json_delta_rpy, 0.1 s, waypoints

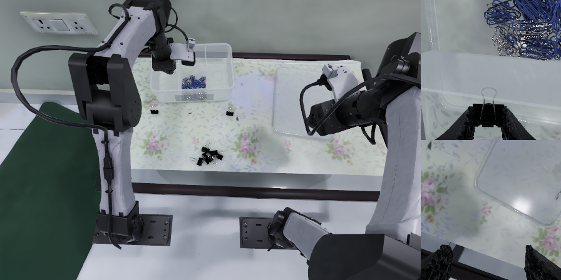R 256 -271 202, 32 11 -94, 34 -94 1, 58. L 508 139 68, 18 -6 -98, -98 -9 -17, 23. Camera 6 -13 662, 38 1 -93, 3 -100 0

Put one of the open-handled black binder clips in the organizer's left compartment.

{"right": {"position": {"x": 0.4, "y": 0.2, "z": -0.5}, "rotation": {"roll": 0.0, "pitch": 0.2, "yaw": 0.5}, "grip": 0.62}, "left": {"position": {"x": 5.8, "y": 3.2, "z": -18.9}, "rotation": {"roll": -0.5, "pitch": 0.6, "yaw": -0.5}, "grip": 0.18}}
